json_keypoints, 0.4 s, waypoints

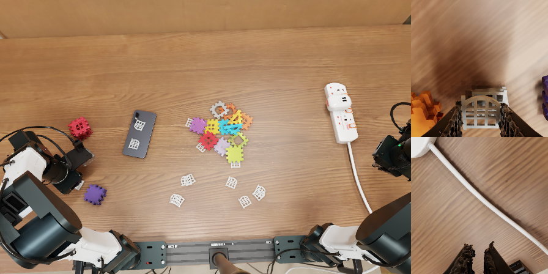R 202 -427 144, -1 1 -100, -67 -75 0, 6. L 222 432 30, 1 1 -100, -67 -74 -1, 27. Camera 33 32 908, 33 0 -94, -4 -100 -1
{"right": {"points": [203.8, -427.7, 264.0, 210.9, -417.3, 144.0, 193.6, -436.6, 144.1]}, "left": {"points": [220.8, 430.3, 150.1, 206.0, 414.1, 29.8, 237.5, 449.2, 30.5]}}

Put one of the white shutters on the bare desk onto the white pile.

{"right": {"points": [203.8, -427.6, 263.9, 210.5, -417.6, 143.9, 193.9, -436.2, 144.0]}, "left": {"points": [218.4, 427.2, 146.7, 204.2, 411.7, 26.7, 232.4, 443.1, 26.7]}}
